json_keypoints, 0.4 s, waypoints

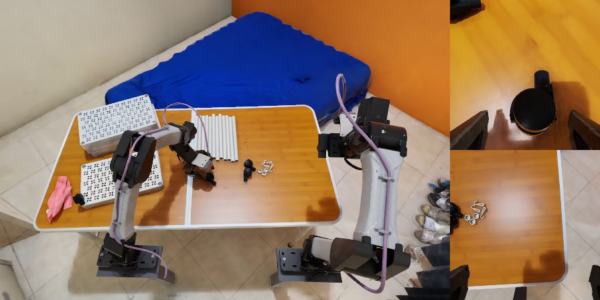R 274 -354 313, 47 0 -88, -2 -100 -1, 90. L 325 59 35, -34 -61 -72, -86 50 -2, 61. Camera -137 -37 947, 53 2 -85, 2 -100 -1
{"right": {"points": [218.4, -354.5, 419.4, 275.3, -299.2, 314.0, 273.2, -408.8, 312.4]}, "left": {"points": [365.3, 132.1, 120.5, 289.6, 79.4, 33.6, 360.0, 38.4, 35.4]}}

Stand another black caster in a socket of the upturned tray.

{"right": {"points": [218.3, -354.4, 419.4, 275.2, -299.0, 314.1, 273.2, -408.6, 312.4]}, "left": {"points": [357.4, 126.4, 106.8, 280.7, 73.8, 20.7, 351.8, 32.4, 21.9]}}
